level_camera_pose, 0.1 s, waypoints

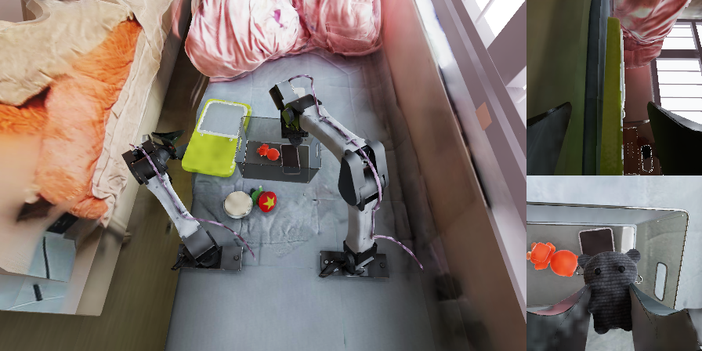R 104 788 595, 14 83 53, 99 -13 -6, 37. L -336 931 685, 41 0 91, -2 -100 1, 86. Camera 940, -1 88 48, 100 1 0
R526697399514583553599487494037 L416733421541500591498400501086

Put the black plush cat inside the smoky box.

R529712401524582552597483482022 L416733421541500591498400501087
